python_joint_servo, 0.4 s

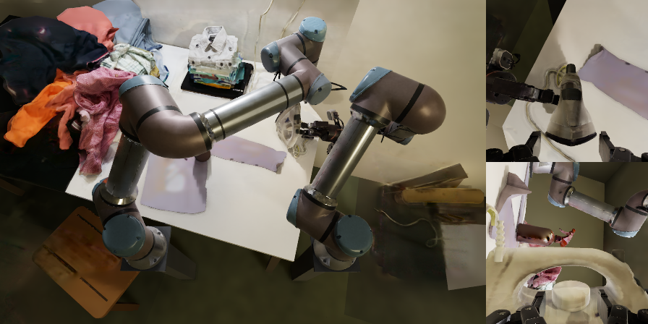R joints 56 -42 101 -33 -38 -120, 467 -246 101, -1 96 27, -17 -26 95, 59. L joints 31 -55 57 -92 -90 -67, 494 -213 238, 0 1 -100, -15 99 1, 65. Camera -192 -32 1053, 47 2 -88, 0 -100 -2
right.servo_j([0.973, -0.729, 1.755, -0.581, -0.663, -2.099])
right.gripper.move(0.059)
left.servo_j([0.549, -0.955, 1.001, -1.601, -1.576, -1.165])
left.gripper.move(0.065)

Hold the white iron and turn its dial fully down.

right.servo_j([0.932, -0.798, 1.783, -0.696, -0.660, -1.985])
right.gripper.move(0.060)
left.servo_j([0.548, -0.964, 0.947, -1.548, -1.574, -1.166])
left.gripper.move(0.066)
